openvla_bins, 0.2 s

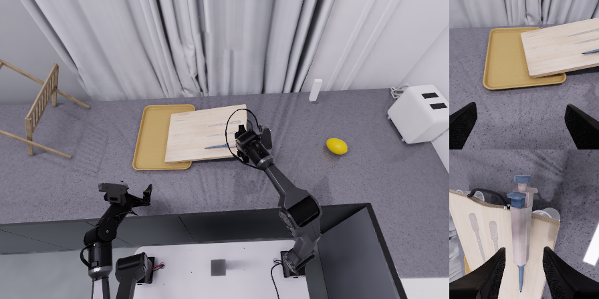R 71 -21 965, -2 0 100, 14 99 0, 43. L -315 130 846, 12 -48 87, 99 11 -7, 99. Camera 950, -1 -52 -86

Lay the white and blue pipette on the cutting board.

128 134 98 147 116 122 214 128 128 128 128 128 128 255
